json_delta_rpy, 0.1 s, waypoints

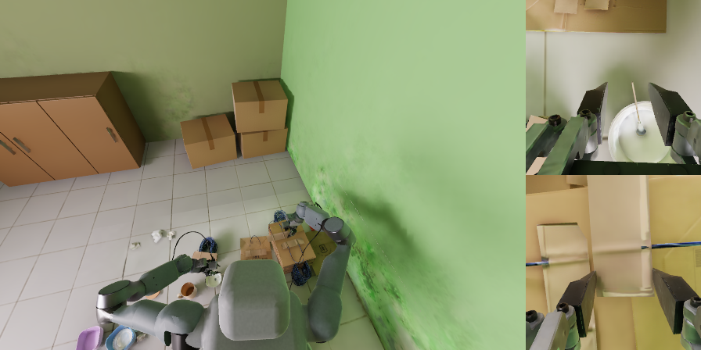R 553 -228 212, -6 24 -97, 98 20 -1, 47. L 350 229 154, 15 -53 -83, -99 -13 -10, 34. Camera -73 -1 1545, 66 -4 -75, -4 -100 3

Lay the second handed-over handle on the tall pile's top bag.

{"right": {"position": {"x": 17.6, "y": -58.3, "z": -6.8}, "rotation": {"roll": -0.4, "pitch": 0.2, "yaw": 1.3}, "grip": 0.36}, "left": {"position": {"x": -43.2, "y": 30.1, "z": -30.1}, "rotation": {"roll": 0.1, "pitch": 0.3, "yaw": 0.2}, "grip": 0.33}}
